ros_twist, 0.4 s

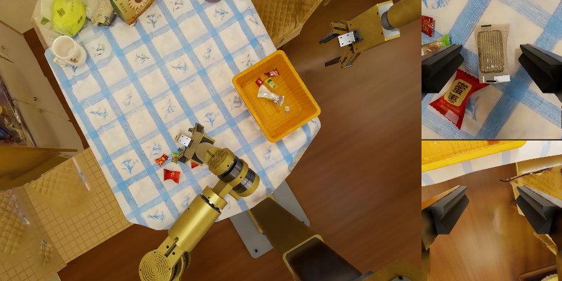R 560 -361 171, 15 7 -99, 96 -23 13, 59. L 557 165 34, 30 17 -94, 53 -85 1, 68. Camera 475 109 908, 4 -2 -100, -51 -86 0

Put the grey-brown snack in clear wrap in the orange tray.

right_twist: {linear: {x: 0.000, y: 0.000, z: 0.000}, angular: {x: 0.00, y: 0.00, z: 0.00}}
right_gripper: {position: 0.060}
left_twist: {linear: {x: 0.011, y: 0.008, z: -0.039}, angular: {x: 0.00, y: 0.00, z: 0.01}}
left_gripper: {position: 0.066}
